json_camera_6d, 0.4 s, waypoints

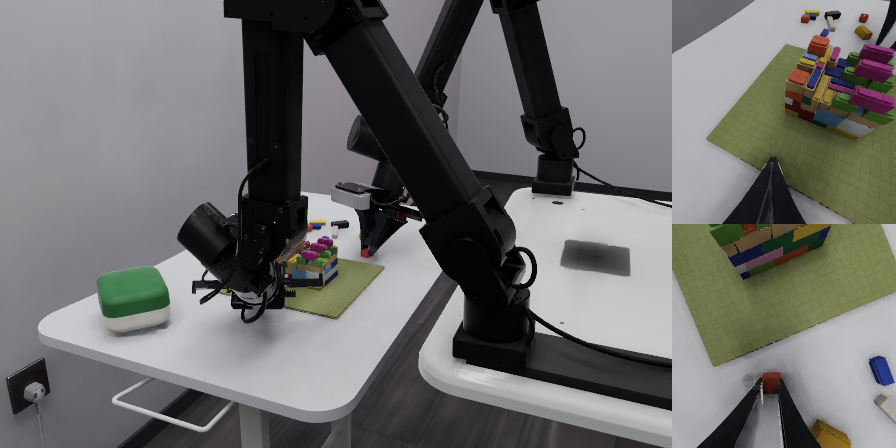R 57 39 1048, -30 95 4, -69 -25 68, 15. L -105 100 882, -1 25 97, 100 -2 1, 0. Camera 409, 0 -94 -34
{"right": {"position": [0.057, 0.039, 1.048], "rotation": [-0.660, -0.178, -0.730, -0.687, -0.250, 0.682], "gripper": 0.015}, "left": {"position": [-0.105, 0.100, 0.882], "rotation": [-0.018, -0.968, 0.251, 1.000, -0.016, 0.012], "gripper": 0.000}}

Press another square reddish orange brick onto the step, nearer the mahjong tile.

{"right": {"position": [-0.043, -0.022, 0.953], "rotation": [-0.425, -0.120, -0.897, -0.890, -0.126, 0.438], "gripper": 0.010}, "left": {"position": [-0.104, 0.101, 0.882], "rotation": [-0.019, -0.967, 0.253, 1.000, -0.017, 0.012], "gripper": 0.000}}
